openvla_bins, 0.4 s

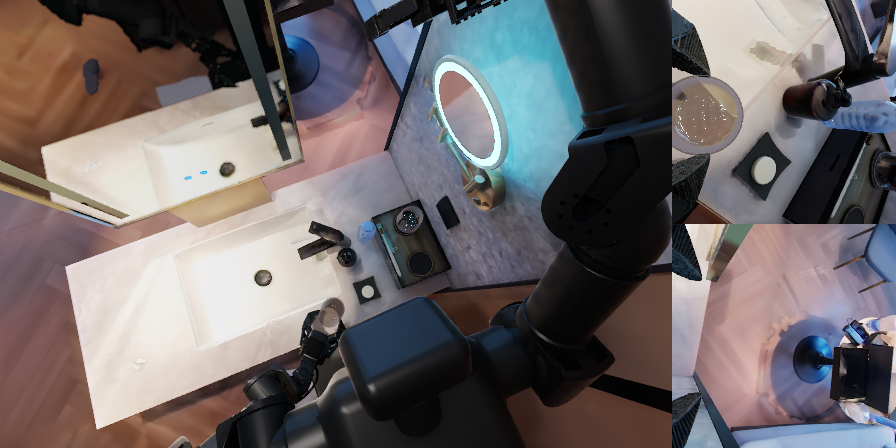R 98 -357 590, -30 -25 92, 86 -49 14, 95. L -19 297 1083, 30 -49 82, 92 38 -11, 71. Camera 1207, 0 -23 -97

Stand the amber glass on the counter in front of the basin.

128 128 128 128 128 128 255 125 135 128 85 108 134 149
